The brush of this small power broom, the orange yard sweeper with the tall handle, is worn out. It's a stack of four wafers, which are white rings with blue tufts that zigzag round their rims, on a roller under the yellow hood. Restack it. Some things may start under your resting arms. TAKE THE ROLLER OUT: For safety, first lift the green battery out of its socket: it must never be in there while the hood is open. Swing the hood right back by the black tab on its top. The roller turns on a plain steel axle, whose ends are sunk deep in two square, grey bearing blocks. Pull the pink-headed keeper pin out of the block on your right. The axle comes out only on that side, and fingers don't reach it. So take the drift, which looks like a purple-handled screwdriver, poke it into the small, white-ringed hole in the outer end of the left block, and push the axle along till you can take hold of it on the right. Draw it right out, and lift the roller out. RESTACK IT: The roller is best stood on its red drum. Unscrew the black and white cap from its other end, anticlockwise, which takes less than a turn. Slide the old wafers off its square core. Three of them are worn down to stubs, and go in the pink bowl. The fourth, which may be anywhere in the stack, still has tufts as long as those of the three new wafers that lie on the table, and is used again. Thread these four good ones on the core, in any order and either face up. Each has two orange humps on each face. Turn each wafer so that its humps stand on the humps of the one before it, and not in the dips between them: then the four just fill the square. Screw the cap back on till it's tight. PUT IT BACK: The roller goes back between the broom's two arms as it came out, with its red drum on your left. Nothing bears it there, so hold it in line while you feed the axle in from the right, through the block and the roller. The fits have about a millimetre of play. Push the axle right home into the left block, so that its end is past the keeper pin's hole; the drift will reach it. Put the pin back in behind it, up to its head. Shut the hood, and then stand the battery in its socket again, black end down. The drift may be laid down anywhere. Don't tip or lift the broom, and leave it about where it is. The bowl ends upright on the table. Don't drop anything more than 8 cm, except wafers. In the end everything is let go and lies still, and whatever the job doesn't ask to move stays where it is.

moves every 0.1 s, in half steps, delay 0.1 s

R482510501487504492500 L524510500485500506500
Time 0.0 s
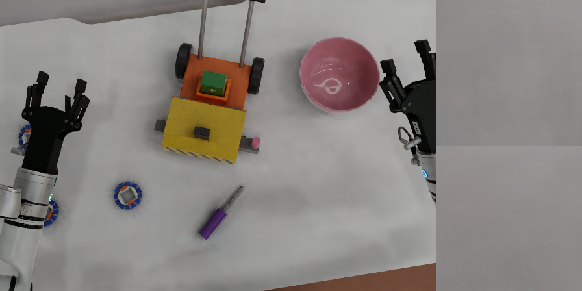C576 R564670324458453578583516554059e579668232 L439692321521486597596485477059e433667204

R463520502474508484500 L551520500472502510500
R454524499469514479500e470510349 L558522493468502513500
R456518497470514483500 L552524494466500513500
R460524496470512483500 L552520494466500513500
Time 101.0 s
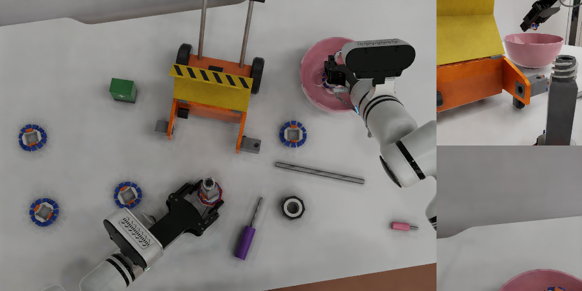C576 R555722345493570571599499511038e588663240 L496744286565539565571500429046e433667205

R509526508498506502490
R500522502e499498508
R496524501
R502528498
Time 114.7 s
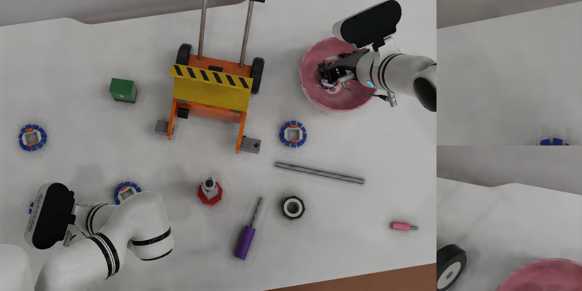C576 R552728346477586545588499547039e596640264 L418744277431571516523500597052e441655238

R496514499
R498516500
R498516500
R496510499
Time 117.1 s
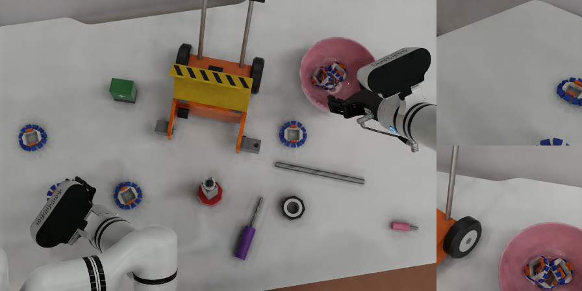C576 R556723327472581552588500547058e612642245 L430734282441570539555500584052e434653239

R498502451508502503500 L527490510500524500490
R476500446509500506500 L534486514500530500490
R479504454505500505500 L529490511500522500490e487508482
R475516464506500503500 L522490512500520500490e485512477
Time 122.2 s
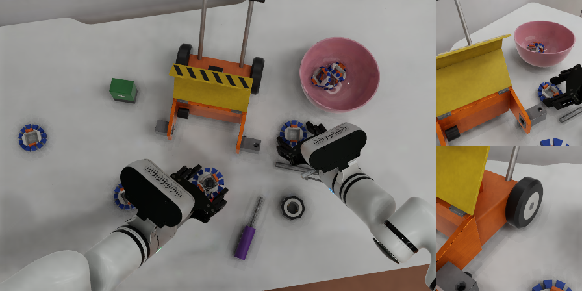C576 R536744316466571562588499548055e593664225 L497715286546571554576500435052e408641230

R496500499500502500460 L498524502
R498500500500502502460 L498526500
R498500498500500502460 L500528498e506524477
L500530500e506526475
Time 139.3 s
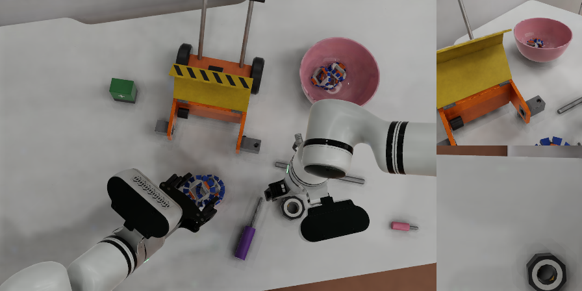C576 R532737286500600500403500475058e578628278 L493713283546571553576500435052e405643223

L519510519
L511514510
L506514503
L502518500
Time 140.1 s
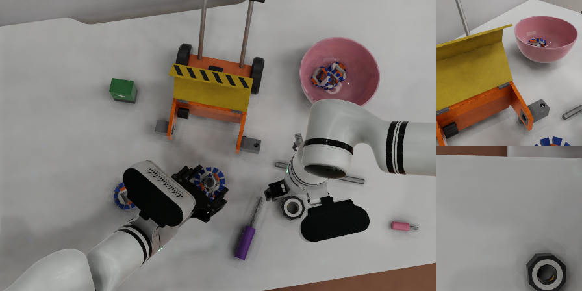C576 R532737286500600500403500475058e578628278 L496720287546571554576500435052e410648224

L500528498
L500524498
L502514498
L502512498
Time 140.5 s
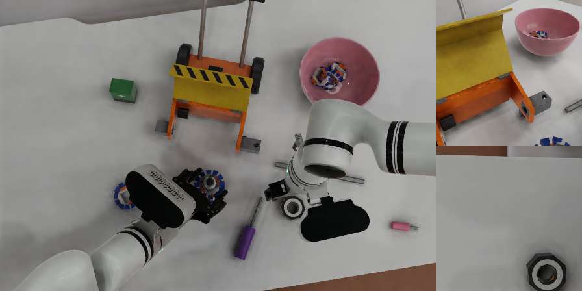C576 R532737286500600500403500475058e578628278 L496725287546571554576500435052e411650222

L502514498
L500516498
L500516498
L500514498
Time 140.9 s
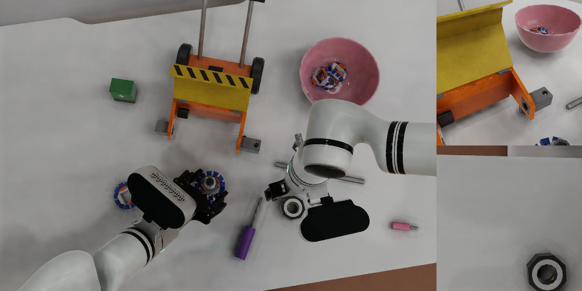C576 R532737286500600500403500475058e578628278 L496728287546571554576500435052e412651221

L500508498
hold
hold
hold
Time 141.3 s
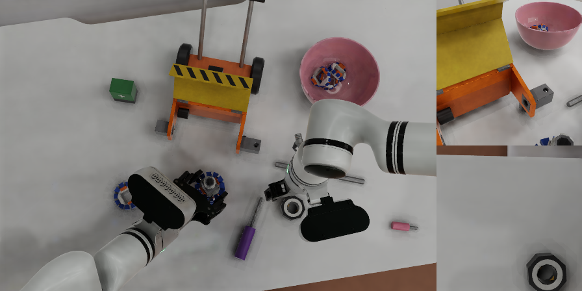C576 R532737286500600500403500475058e578628278 L496729287546571554576500435052e412652221

L502500498500502500514
L502500498500502500508
L500500500500500500507
hold
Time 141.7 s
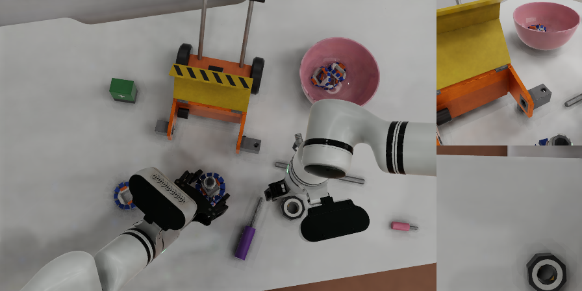C576 R532737286500600500403500475058e578628278 L497729286546571554576500435058e412652221

hold
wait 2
L484480485
L469460469
L454468470496500501500
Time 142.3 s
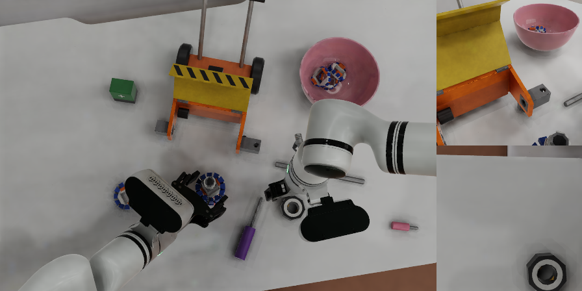C576 R532737286500600500403500475058e578628278 L495726285546570554576500435058e410650220

L447484477493502505500
L435492486492502509500
L433494489492502509500e461444502
L428498493492502509500e465442501
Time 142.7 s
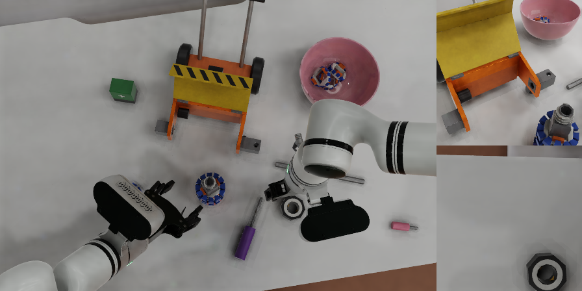C576 R532737286500600500403500475058e578628278 L483723280544575550575500434058e401640219

L428498493493502507500
L427498490492502509500
L424500492491502509500
L432514493492502509500
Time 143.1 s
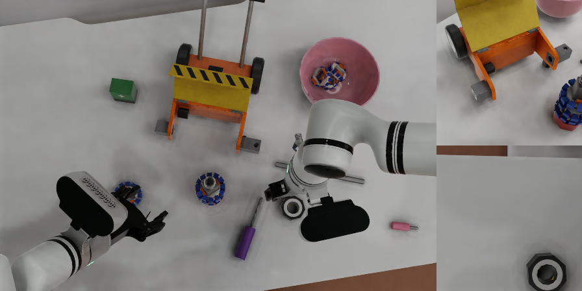C576 R532737286500600500403500475058e578628278 L469723277540580544574499433058e395629220

L434528497494502509500
L445534491493502507500
L466520499
L480518501498500502500
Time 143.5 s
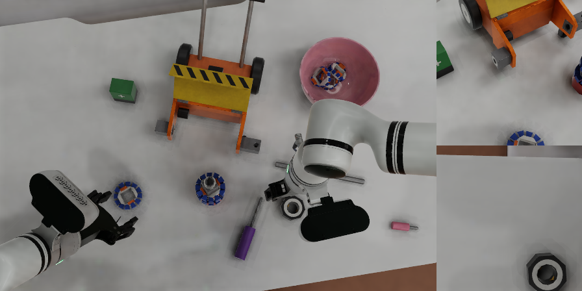C576 R532737286500600500403500475058e578628278 L457728276536584540574500433058e394621222

L482524499498502502500
L480526497e503512496
L488520498498500502500e501512494
L490516496
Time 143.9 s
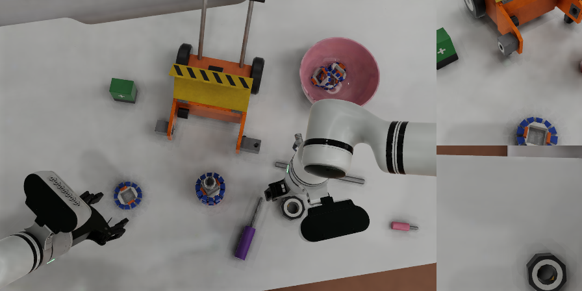C576 R532737286500600500403500475058e578628278 L452733276535586538573501431058e394622223

L492512499
L492512497498502502500
L492512497
L496510501e502508498
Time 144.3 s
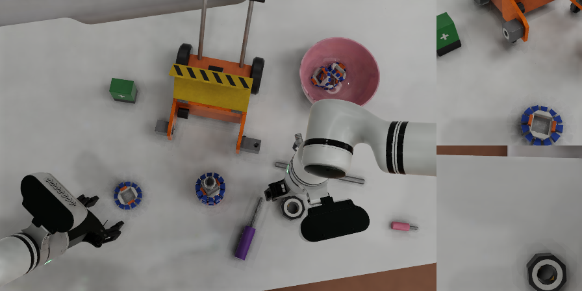C576 R532737286500600500403500475058e578628278 L450736275534587537573500432058e395623223

L494510499e501510494
L498506498
hold
hold
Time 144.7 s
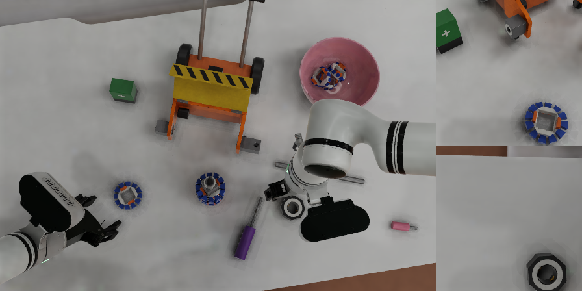C576 R532737286500600500403500475058e578628278 L449737275534587537573501432058e395624223

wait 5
L514514514
L526524526
L532522529
L520512517
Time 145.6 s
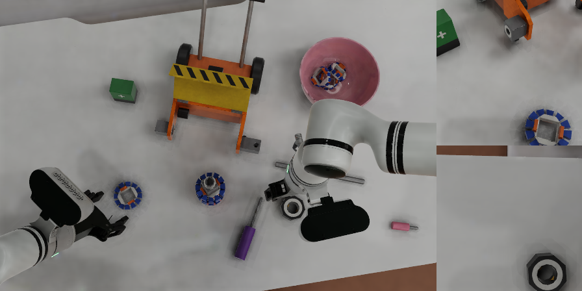C576 R532737286500600500403500475058e578628278 L452740278534586537573500432058e397627226

L512508514
L512510516
L516510517
L511506510e508516499
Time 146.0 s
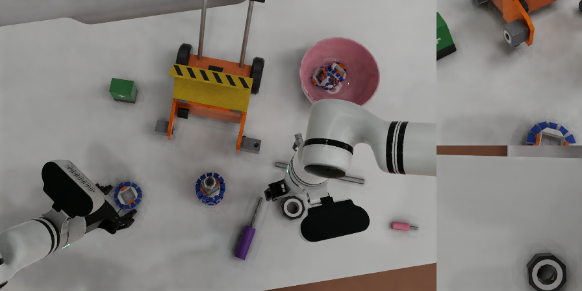C576 R532737286500600500403500475058e578628278 L455743281534586537573500432058e400629229

L507506509e505516495
L507508509
L509508509
L510506512
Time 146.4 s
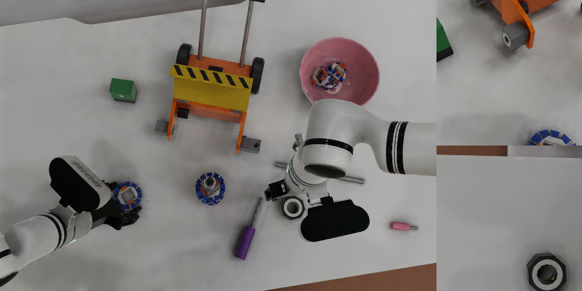C576 R532737286500600500403500475058e578628278 L457744283534587537573500432058e401632229

L509504509
L507502505500500500460
L502500502500500500460e501506494
L500500502500500500460
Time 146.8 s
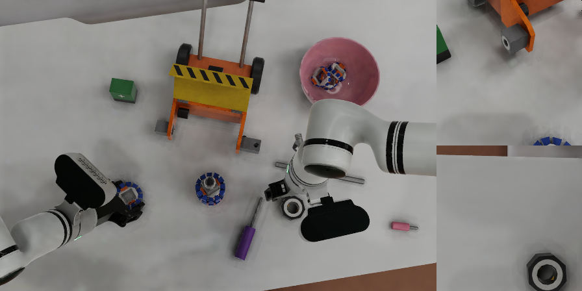C576 R532737286500600500403500475058e578628278 L458745284534586537573500431052e403633230

L498500500498498500460
L500500502500500502460
hold
hold
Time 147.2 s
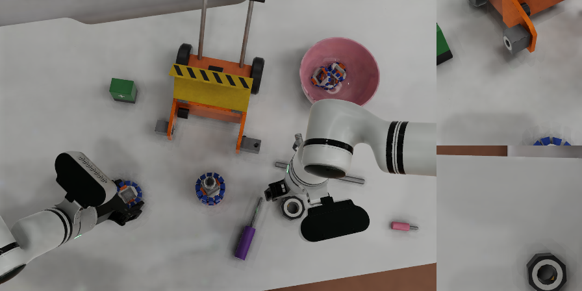C576 R532737286500600500403500475058e578628278 L458745285534587537573501432052e403634230

hold
hold
hold
hold
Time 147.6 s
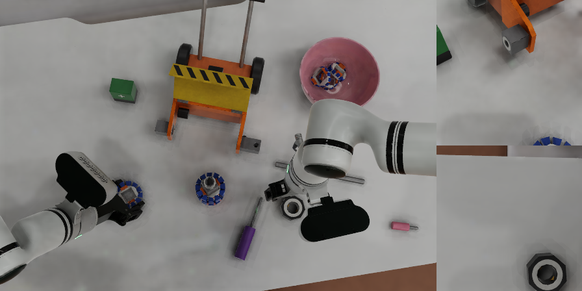C576 R532737286500600500403500475058e578628278 L458745285534587537573500432052e402634229

L504478499
L509456497
L521446495
L534450489500498500490
L557444485
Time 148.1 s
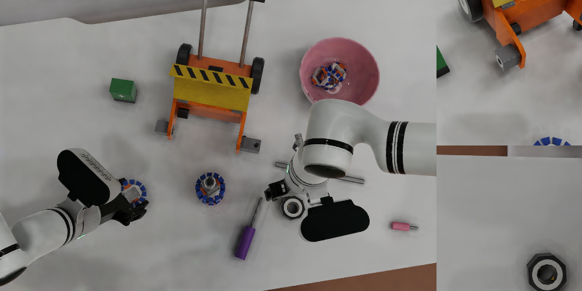C576 R532737286500600500403500475058e578628278 L462736284534587537573500432052e401632227

L570436481500498502490
L582432481e519530505
L582432481502500500490e527528519
L580432480
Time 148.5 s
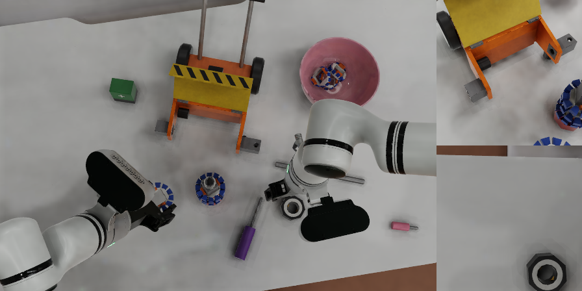C576 R532737286500600500403500475058e578628278 L476723280533587537575500434052e403636228

L582430483502500500490
L550458492
L520486499
L497500504
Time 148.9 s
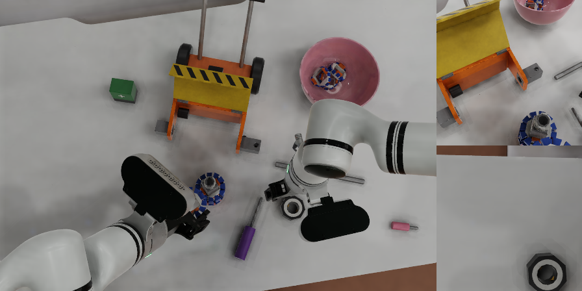C576 R532737286500600500403500475058e578628278 L489713277533587537576500434052e410639234

L499498504
L497500504
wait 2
R505512485 L511500518
R509522469 L525502532500502498490
R507526467 L535502536
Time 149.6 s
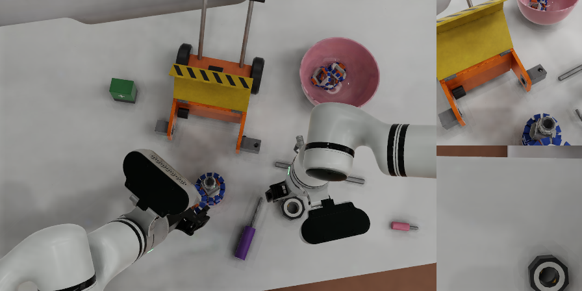C576 R533739284500600500403501476058e578629277 L490713279532587538576500435052e411639236

R502526478e509534483 L533502534
R500528486e507540481 L528504527
R502532488 L523508520
R499520494500498500460 L513514508
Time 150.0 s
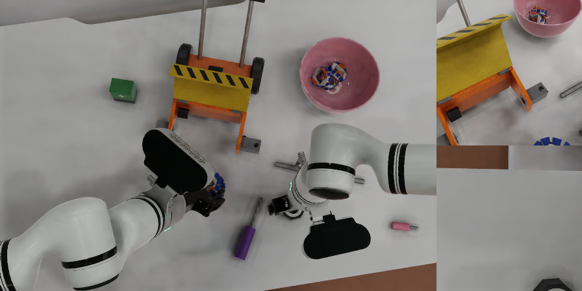C576 R534744280500600500403500476058e580635274 L495714286533587538575500434052e416639240

R498506498500498500460 L506516501
R498500500500500500460 L500520498
R498500500500500500460e504514490 L500522498
R498500500500500500460e506516491 L501524496
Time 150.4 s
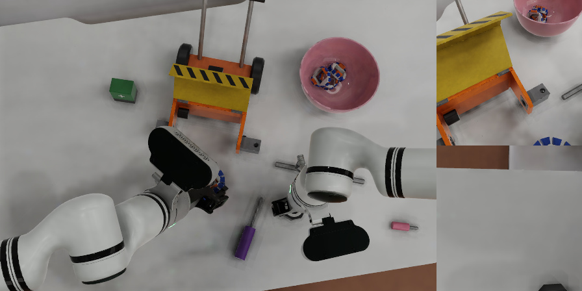C576 R534746280500600500403501475042e580636273 L496717287533586538575500434052e417641240

R498502498500500500460 L501522496
L499518496
L500516498
L500516498
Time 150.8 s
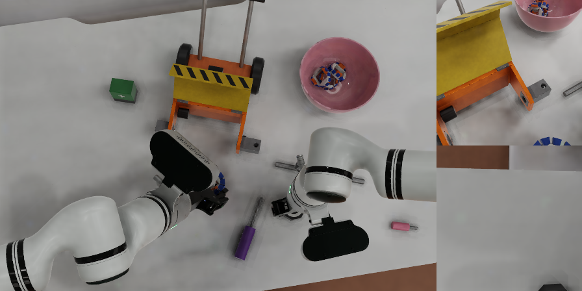C576 R534746280501600500403501475042e580638273 L496721287533586538575500434052e418643239

L501516496
L501516496
L501512496
L500506498
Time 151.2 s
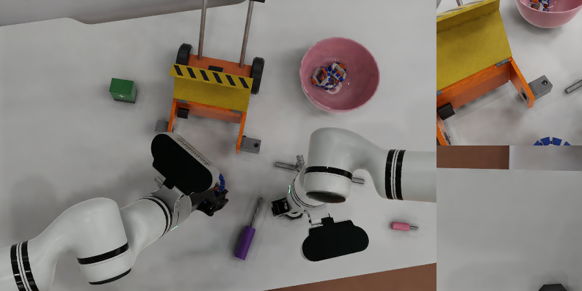C576 R534746280501600500403501475042e580638272 L496724287533586538575500434052e418644239

L500504498
L501504496
L501502496
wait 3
L500502498502500500514
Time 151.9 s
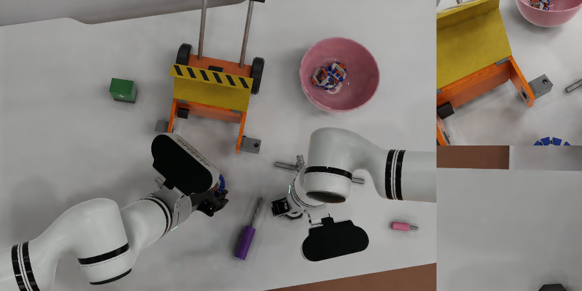C576 R534746280501600500403501475042e580638272 L496724287533586538575500434052e419644238

L500500498502500500508
L502500498500500500506
hold
hold
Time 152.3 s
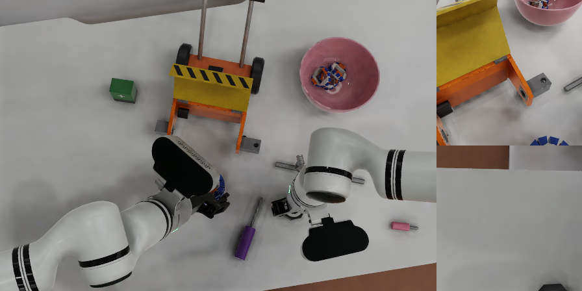C576 R534746280501600500403501475042e580638272 L496724286533586538575500434058e419645238

hold
hold
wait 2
R496470501
R492440501
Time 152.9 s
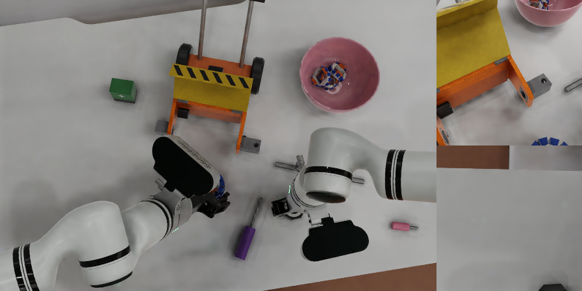C576 R534745280501600500403501475042e580637273 L496724286533586538575500434058e419645238

R493444505
R487430506 L493470493
R477404506 L486440486
R470406509 L486448488503502496500
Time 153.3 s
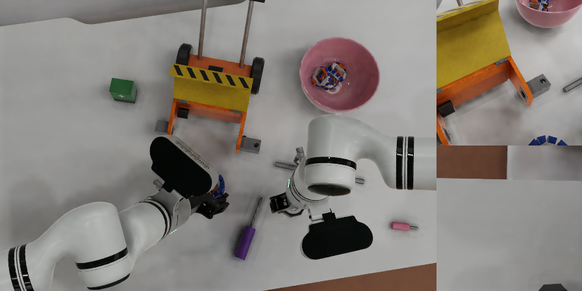C576 R531731280501600500403500475042e581631276 L496720285533586538575500434058e417643238

R477424506 L487470492505504497500
R479430505 L487482490503502496500
R485454504 L495486495
R473464506 L489494494508506491500
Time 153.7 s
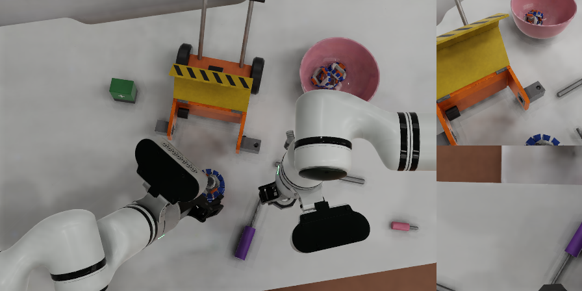C576 R526716281500600500403500475042e577622280 L494714284536585539574499433058e412640236

R456460507 L485496490515510484500
R444456509 L476502486513506484500
R440476509 L480502487513506484500
R433496512 L482500489513508484500
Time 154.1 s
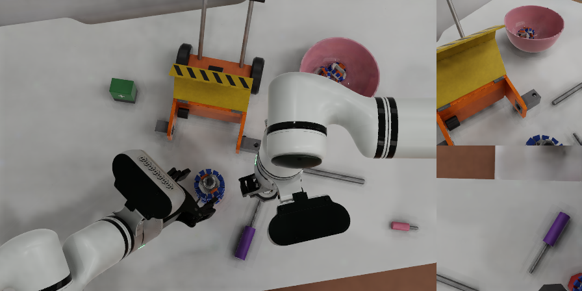C576 R517709283500600500403501475042e569618281 L492712283547576545570499428058e404640225

R430504509 L478504488513508484500
R455500505500498500490 L483504493508504489500
R457512503 L483512491508504491500
R446526510 L487514490512508486500
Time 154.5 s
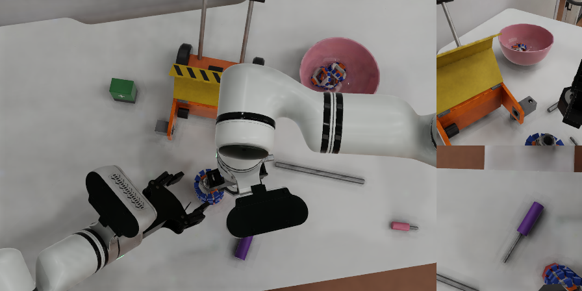C576 R505709285501600500403501475042e557619280 L489712281557567548566498425058e399638216

R436532510 L480524489513508484500
R459520506 L485516494508504489500
R486506500 L487536494508504491500
L491558492510506489500
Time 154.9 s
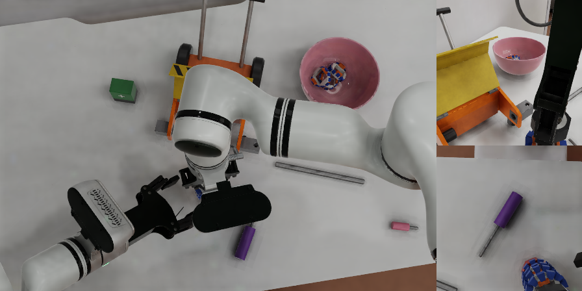C576 R496714287500600500403501475042e547621278 L487716280565557550562499421058e398638212

L488572488508506491500
L497544491506504491500
L499536494505504493500
L499536496505502495500
